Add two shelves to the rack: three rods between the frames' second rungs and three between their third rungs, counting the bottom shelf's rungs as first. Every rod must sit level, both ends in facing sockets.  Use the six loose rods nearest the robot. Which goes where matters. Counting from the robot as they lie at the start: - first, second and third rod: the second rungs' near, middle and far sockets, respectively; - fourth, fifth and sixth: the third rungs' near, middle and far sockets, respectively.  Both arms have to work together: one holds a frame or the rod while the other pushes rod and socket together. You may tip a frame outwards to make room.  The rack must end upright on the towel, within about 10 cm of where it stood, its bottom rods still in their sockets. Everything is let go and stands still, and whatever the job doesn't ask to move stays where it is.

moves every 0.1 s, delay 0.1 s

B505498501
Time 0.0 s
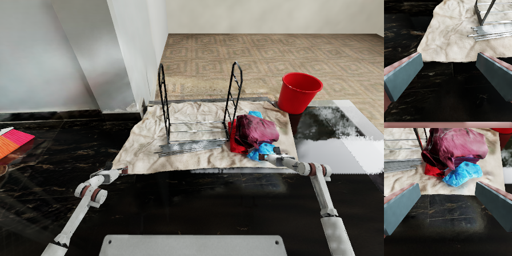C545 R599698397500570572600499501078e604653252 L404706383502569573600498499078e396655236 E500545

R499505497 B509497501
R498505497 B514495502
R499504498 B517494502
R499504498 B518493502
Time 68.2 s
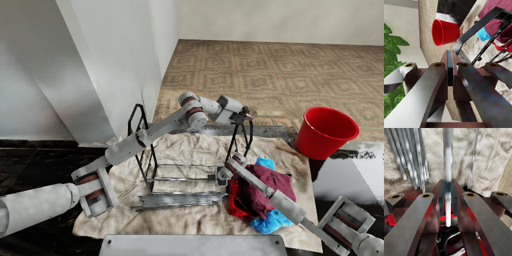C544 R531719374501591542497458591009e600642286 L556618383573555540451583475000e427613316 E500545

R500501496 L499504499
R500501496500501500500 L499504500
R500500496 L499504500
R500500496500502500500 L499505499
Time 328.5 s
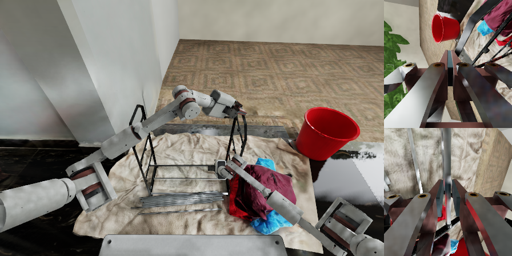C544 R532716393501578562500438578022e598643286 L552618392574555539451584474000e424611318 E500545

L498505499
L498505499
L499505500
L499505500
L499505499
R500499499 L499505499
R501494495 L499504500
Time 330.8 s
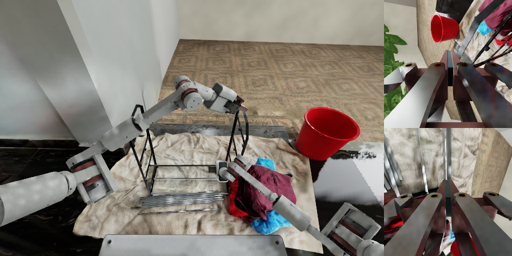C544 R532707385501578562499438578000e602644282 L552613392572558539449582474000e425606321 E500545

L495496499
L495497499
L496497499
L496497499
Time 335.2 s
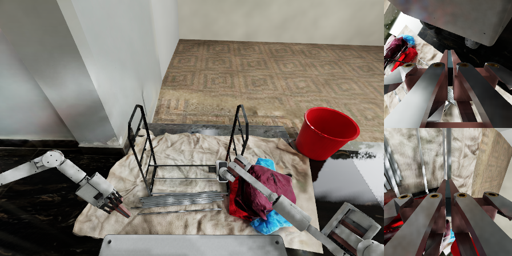C544 R532707386501578562499438578000e602644282 L440682319562574474428541444000e332609275 E500545

L498529555501485500500e517519506
L495535561500483500500e522522507
L493539564499481499500e526524508
L490543562498480499500e529525508
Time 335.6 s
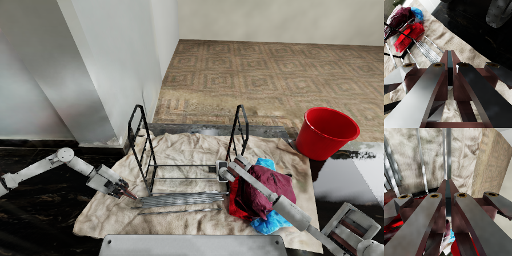C544 R532707386501578562499438578000e602644282 L437697344567574491445542428000e341617278 E500545

L488547558497480500500e532525509
L488551550496479500500e533523509
L488552541495480500500e533522508
L488553529494482500500e534520507
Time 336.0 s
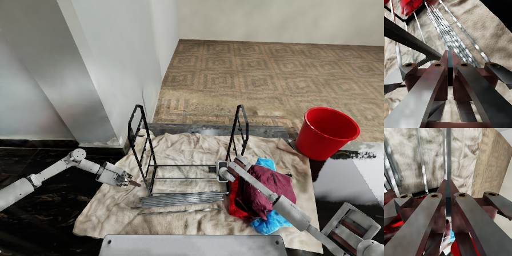C544 R532707385501578562499438578000e602644282 L431719366566574508469537412000e354627281 E500545

L491551520494483500500e533517506
L494549510493485500500e530515505
L497543502493487500500e527512505
L499535498494490500500e522509503
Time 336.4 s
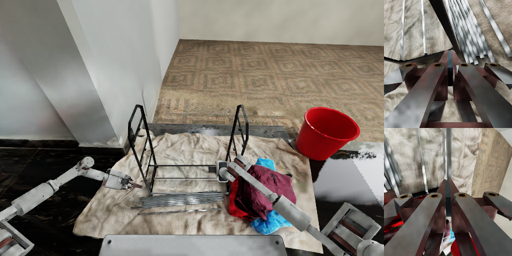C544 R532707385501578562499438578000e602644282 L428739371563576516489528405000e366633284 E500545

L500527496495493500500e517506503
L501515498497496500500e509503502
L501505499e503501500
hold
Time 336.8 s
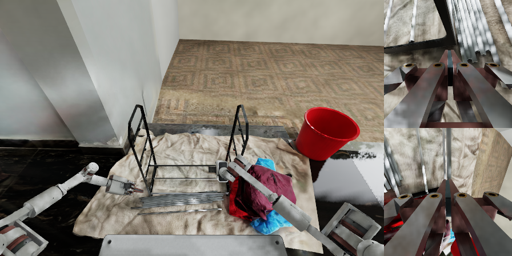C544 R532707385501578562499438578000e602644282 L428746370562577516496523403000e372635285 E500545

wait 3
L503501501
L506502501
L508502500
L507502500
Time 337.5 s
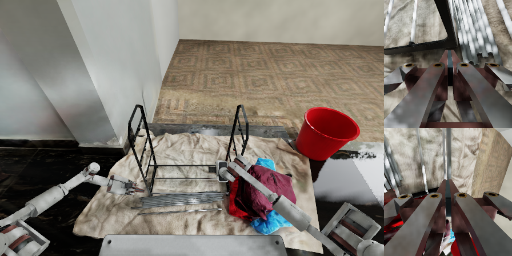C544 R532707385501578562499438578000e602644282 L430747371562576516496524403000e373635285 E500545

L506502500
L505502500
L505502501
L504501501
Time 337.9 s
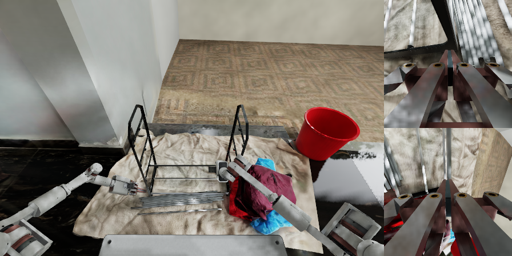C544 R532707385501578562499438578000e602644282 L432747371562576516496524403000e374636286 E500545

L503500500
L503501500
L504501500
L505501500
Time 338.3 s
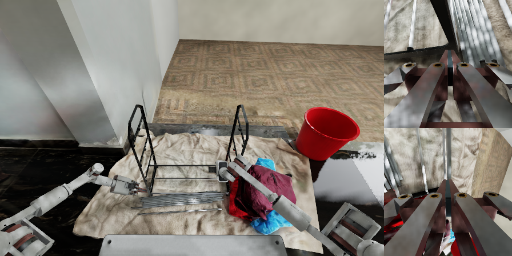C544 R532707385501578562499438578000e602644282 L434748371562576516496524403000e375636286 E500545

L504501500
L503501500
L503501500
L504500500
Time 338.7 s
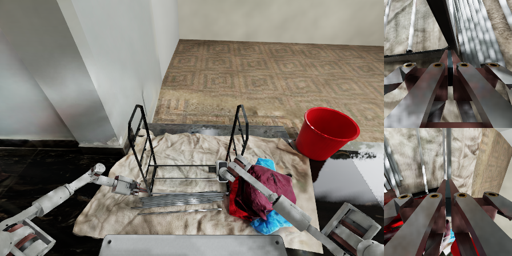C544 R532707385501578562499438578000e602644282 L435748371562576516496524403000e376636286 E500545

L503500500
L502501500
L504500500
L503500499
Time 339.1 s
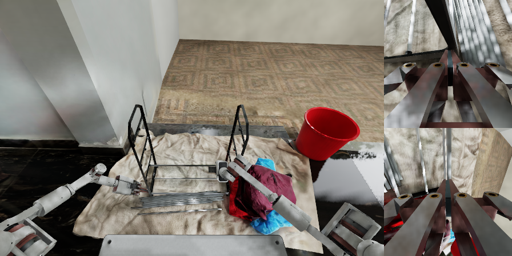C544 R532707385501578562499438578000e602644282 L436748371562577516496524403000e376636286 E500545

hold
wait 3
L495497499
L490494498
L487494497
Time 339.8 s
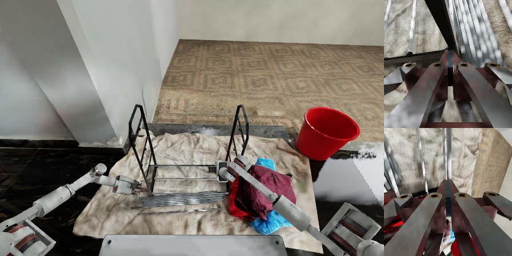C544 R532707385501578562499438578000e602644282 L435747371562577516496524403000e375636285 E500545

L492497497
L494495496500500500540
L494491494500500500540
L492491492500500501536
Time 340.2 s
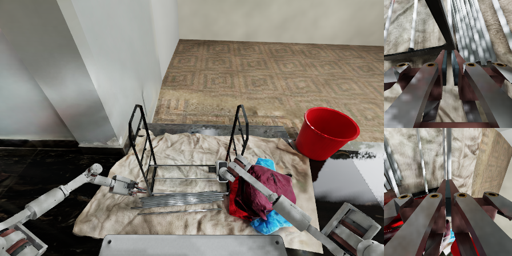C544 R532707385501578562499438578000e602644282 L432744369562576517497524403027e370636282 E500545

L492491492500500500517
L493491492500500500505
L494491493
L494490492
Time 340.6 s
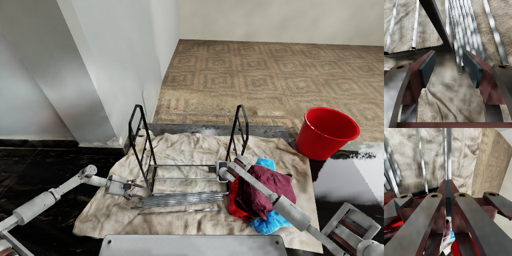C544 R532707385501578562499438578000e602644282 L429740366562577517497524403043e364636277 E500545

L493490492
L493491492
L494491492
L495492493
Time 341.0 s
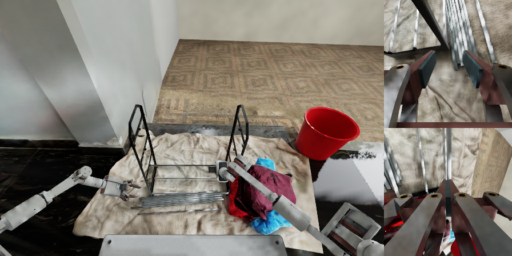C544 R532707386501578562499438578000e602644282 L427736363562577517497524403043e359635273 E500545

L497496496
hold
hold
hold
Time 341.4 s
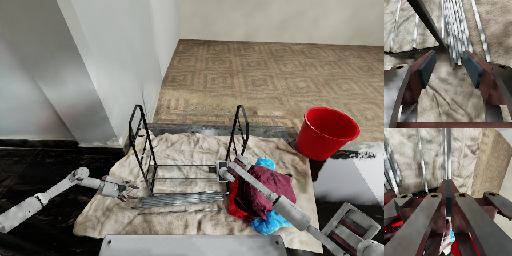C544 R532707386501578562499438578000e602644282 L426735362562577517497524403043e358635272 E500545

L502501498e501501499
L507505492497501501500e504503500
L513510484494502503500e509504503
L519514477492503505500e513506503
L522516473490503507500e517508505
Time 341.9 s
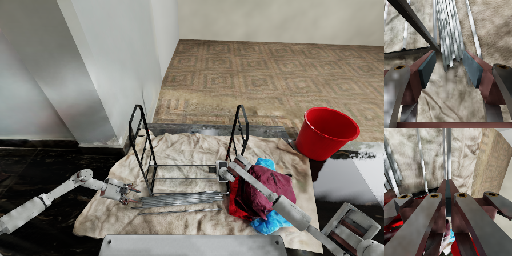C544 R532707386501578562499438578000e602644282 L430739355558581509493515401043e361636272 E500545

L524516471489503509500e520509506
L524515471490503511500e523509506
L522514474491502513500e525509506
L520511479492500515500e527509507
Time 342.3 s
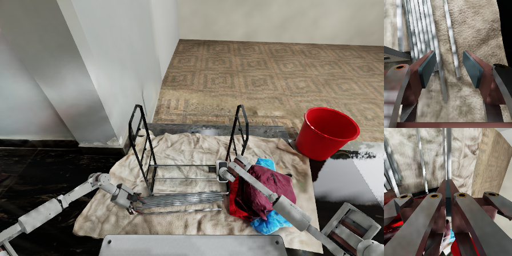C544 R532707386501578562499438578000e602644282 L438746343543590493490498401043e370640274 E500545

L517507485495499516500e527508507
L516503491498498516500e527507506
L514499496500497516500e527506506
L513495502502496515500e526505506
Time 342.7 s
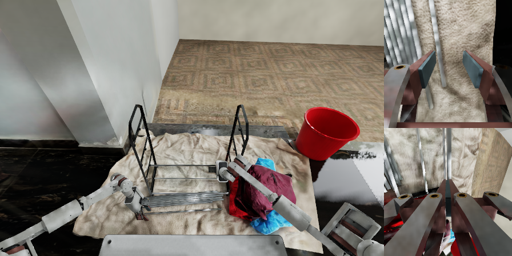C544 R532707386501578562499438578000e602644282 L443748338520598490496491401043e380643277 E500545

L512492506504495513500e524504506
L511491508505495511500e520503504
L509491508505496509500e517502504
L507491507504497506500e513501503
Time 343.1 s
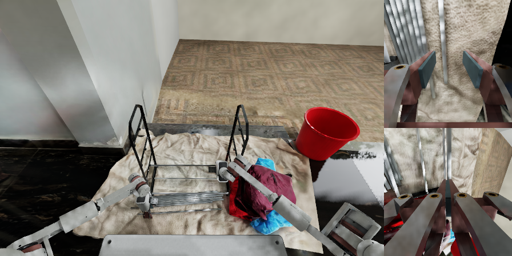C544 R532707386501578562499438578000e602644282 L447744342502600498505498400043e388644279 E500545

L505494505502498503500e508501502
L503498502e504500501
hold
hold
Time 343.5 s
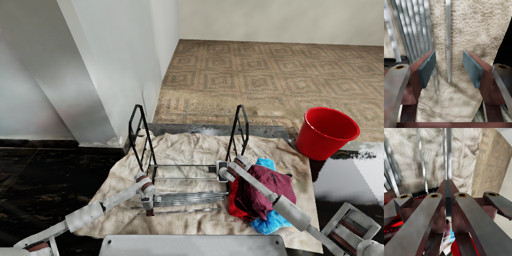C544 R532707386501578562499438578000e602644282 L449743343500600500506500400043e391645279 E500545

hold
hold
L500506501500500500484
L500512501501500500484
L500514501500500500489
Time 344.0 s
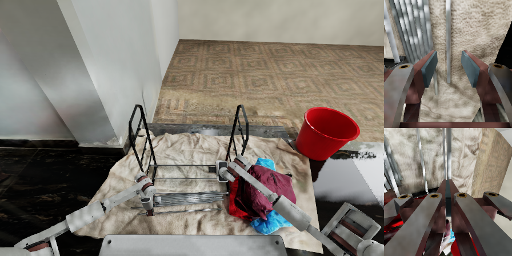C544 R532707386501578562499438578000e602644282 L449745344500600501507501400028e392645279 E500545

L500514501
L500514501
L500514501e509503496
L500513500e510503496
